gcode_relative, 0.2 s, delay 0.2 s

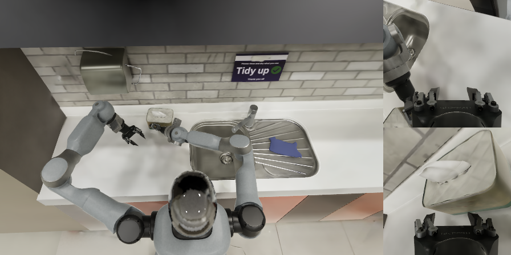R 673 217 47, 59 58 -56, 2 -70 -71, 70. L 497 268 157, -5 -48 -87, -51 77 -39, 57. Camera -193 17 1281, 57 -3 -82, -4 -100 1

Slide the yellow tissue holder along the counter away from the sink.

T1 G91 G1 X2.0 Y-0.4 Z-0.6 A0.0 B0.0 C0.0 S69.7
T2 G91 G1 X0.0 Y0.0 Z0.0 A0.0 B0.0 C0.0 S56.9
